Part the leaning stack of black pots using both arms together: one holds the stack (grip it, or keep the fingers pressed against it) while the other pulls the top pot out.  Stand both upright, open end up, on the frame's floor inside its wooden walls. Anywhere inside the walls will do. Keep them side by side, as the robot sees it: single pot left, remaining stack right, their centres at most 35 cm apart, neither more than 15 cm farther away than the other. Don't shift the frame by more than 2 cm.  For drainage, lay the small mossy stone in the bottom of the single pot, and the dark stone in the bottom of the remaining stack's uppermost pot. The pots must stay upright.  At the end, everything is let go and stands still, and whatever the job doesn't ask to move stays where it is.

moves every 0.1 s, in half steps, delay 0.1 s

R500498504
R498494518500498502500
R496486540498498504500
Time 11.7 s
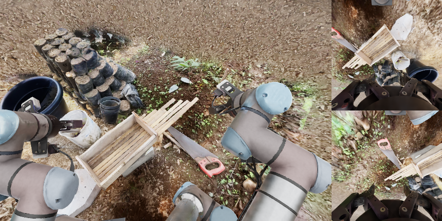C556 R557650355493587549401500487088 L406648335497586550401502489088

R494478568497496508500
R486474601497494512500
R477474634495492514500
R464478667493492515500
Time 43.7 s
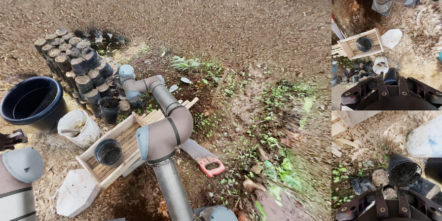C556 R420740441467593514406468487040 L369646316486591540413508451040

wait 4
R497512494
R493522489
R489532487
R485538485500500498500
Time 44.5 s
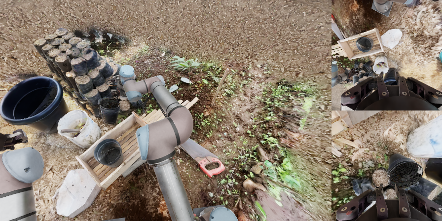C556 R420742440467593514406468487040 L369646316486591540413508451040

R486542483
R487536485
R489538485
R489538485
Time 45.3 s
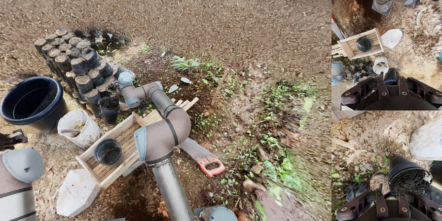C556 R418751437467594514406469487040 L369646316486591540413508451040

R497514494
R496508496500500500460
R498504498500500500460
R498502498500500500460
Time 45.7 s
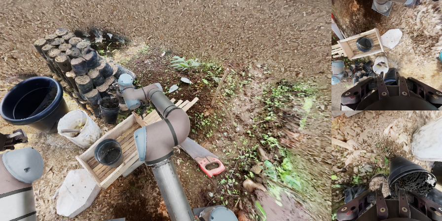C556 R418753436467594514406469487040 L369646316486591540413508451040

hold
R498500500500500500475
R500498500500500500490
R500486500
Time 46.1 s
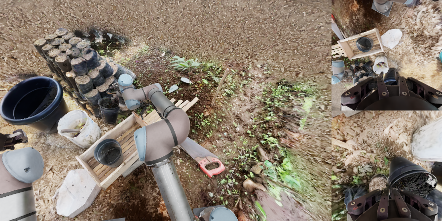C556 R417753436467594514406469487004 L369646316486591540413508451040

R500474500
R500462500
R500450502
R498442504
R500440504
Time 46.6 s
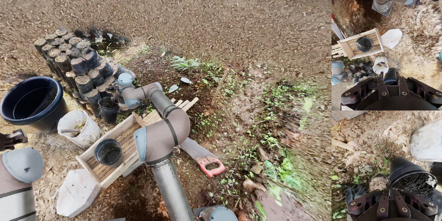C556 R417750436468594513406469487004 L369646316486591540413508451040

R500446502
R500456502
R500468502
R500476502
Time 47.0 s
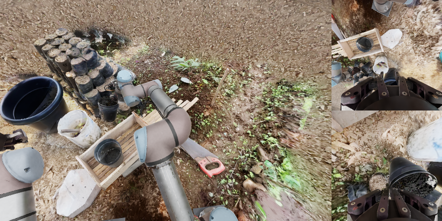C556 R417745436468594513406469487004 L369646316486591540413508451040

R500482502
R500486504
R500488504
R500492502
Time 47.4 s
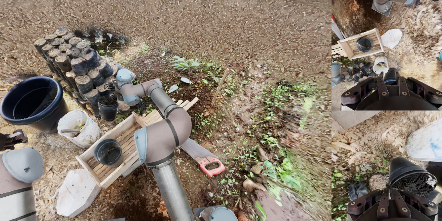C556 R417744436468594513406469487004 L369646316486591540413508451040

R500496502
hold
hold
hold
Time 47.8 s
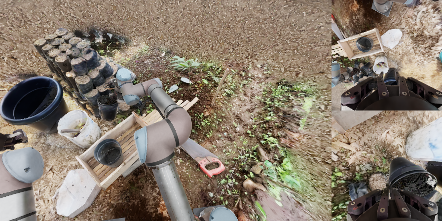C556 R417743436467594514406469487004 L369646316486591540413508451040

hold
R505488494502500498496
R514448481509500495496
R530392461517498490496
R551332432528498485496
R572282402536498481496
R562320416530498485496
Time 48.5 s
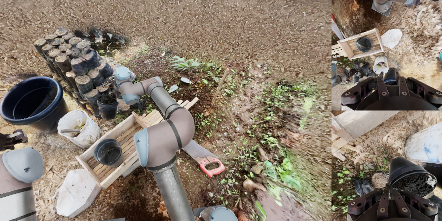C556 R421729431472594521405475484004 L369646316486591540413508451040

R576306395534500483496
R590306380536500483496
R601304365538500484496
R583350391531500487496
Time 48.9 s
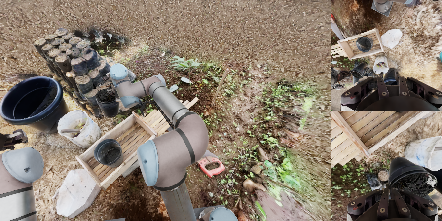C556 R431704418478591534403484481004 L369646316486591540413508451040

R578372397527502489496
R560410419521502490496
R542440444515502493496
R526464464509500495496
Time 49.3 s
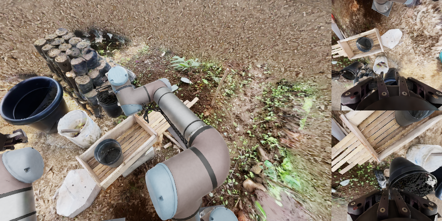C556 R440689407482588544402490480004 L369646316486591540413508451040

R514482479
R507492489
R503498494
hold
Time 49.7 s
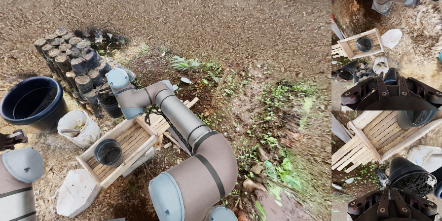C556 R441687405483587546402492480004 L369646316486591540413508451040

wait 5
R507498493
R525492468502500500496
R553486433506500499496
R582482393508500497496
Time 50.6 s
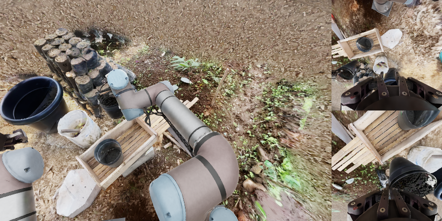C556 R443687402483587546402492479004 L369646316486591540413508451040

R608486360511500495496
R622494337513500495496
R627504331513500495496
R615512344513502495496
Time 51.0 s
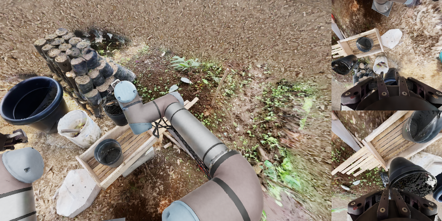C556 R456685385485585550402495479004 L369646316486591540413508451040

R592516376509502495496
R562512418506502497496
R537508451
R518504476
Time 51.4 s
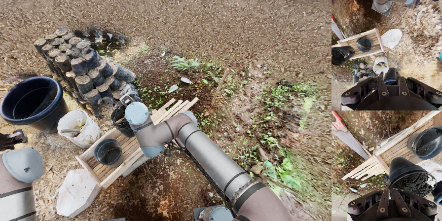C556 R466687371487584553402498480004 L369646316486591540413508451040

R509502489
R505500494
hold
hold
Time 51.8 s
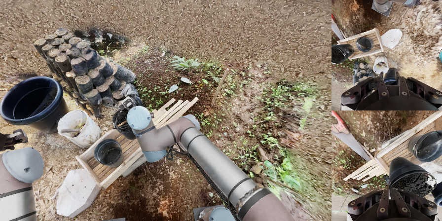C556 R467687369487583554402498480004 L369646316486591540413508451040

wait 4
R500512504
R500524504
R500536504
R502546502
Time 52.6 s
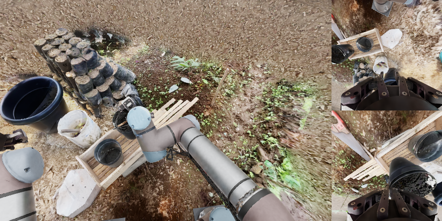C556 R467688370487583554402498480004 L369646316486591540413508451040

R502550500
R502548500
R502550500
R502550500
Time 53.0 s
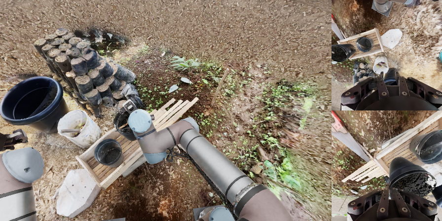C556 R467693370487583554402498480004 L369646316486591540413508451040

R502552500
R502552500
R502554500
R502550500
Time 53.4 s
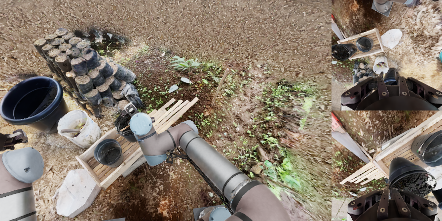C556 R467699370487583554402498480004 L369646316486591540413508451039

R502550500
R502550500
R502550500
R504552500
